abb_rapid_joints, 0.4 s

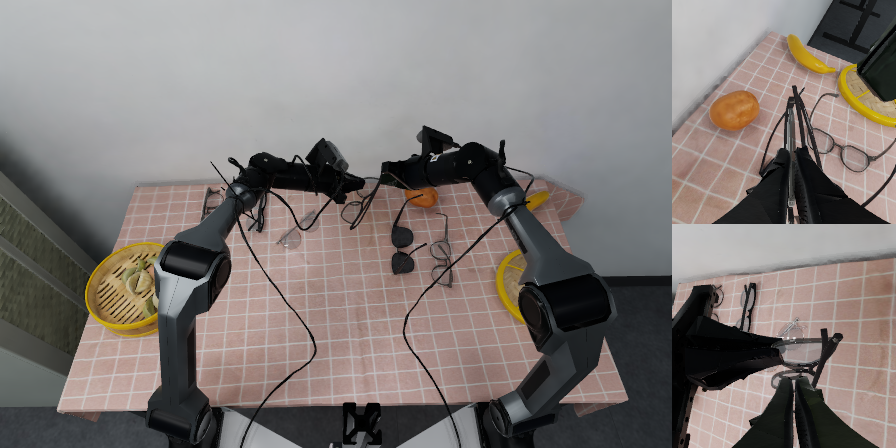R joints 14 99 -90 36 50 -4, 432 -90 268, 44 58 -69, 19 -81 -56, 2. L joints -16 122 -102 -73 56 80, 458 -31 225, 21 -89 -41, -92 -32 23, 4. Camera -121 19 923, 56 0 -83, -1 -100 -1
T_ROB_R: MoveAbsJ [13.8,99.4,-89.7,36.2,50.2,-3.7], vmax, fine, tool0;
T_ROB_R: g_MoveTo 2.0;
T_ROB_L: MoveAbsJ [-15.9,122.2,-101.9,-73.0,56.0,80.2], vmax, fine, tool0;
T_ROB_L: g_MoveTo 3.8;

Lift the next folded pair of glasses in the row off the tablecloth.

T_ROB_R: MoveAbsJ [9.6,102.9,-95.7,40.1,61.1,-11.8], vmax, fine, tool0;
T_ROB_R: g_MoveTo 1.2;
T_ROB_L: MoveAbsJ [-15.1,120.0,-100.6,-72.8,54.3,100.0], vmax, fine, tool0;
T_ROB_L: g_MoveTo 0.0;
